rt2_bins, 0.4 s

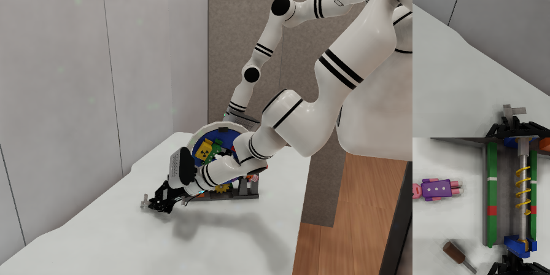R 433 -202 18, 31 14 -94, 86 39 34, 14. L 511 103 23, 82 -3 -58, 31 -82 49, 12. Camera 117 763 515, 32 -88 -37, -94 -34 0

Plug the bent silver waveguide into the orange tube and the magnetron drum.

0 128 128 128 128 128 128 255 127 128 128 127 128 127 255
